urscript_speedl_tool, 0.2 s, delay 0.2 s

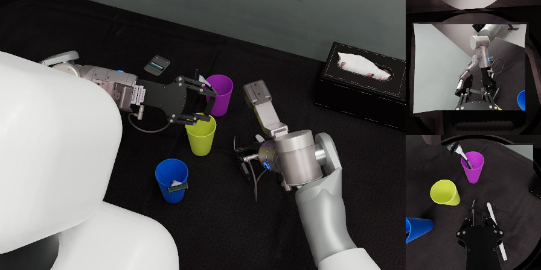R 94 897 634, -22 76 61, 95 2 32, 26. L 5 758 637, 98 13 -17, -21 71 -67, 39. Camera 938, 0 80 60, 100 0 0

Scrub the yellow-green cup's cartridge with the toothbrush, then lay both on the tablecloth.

speedl(in_tool([0.002, 0.049, -0.008, 0.22, 0.15, -0.19]), a=5) # right
rq_move(160) # right
speedl(in_tool([-0.002, 0.036, -0.006, -0.04, 0.09, -0.68]), a=5) # left
rq_move(255) # left
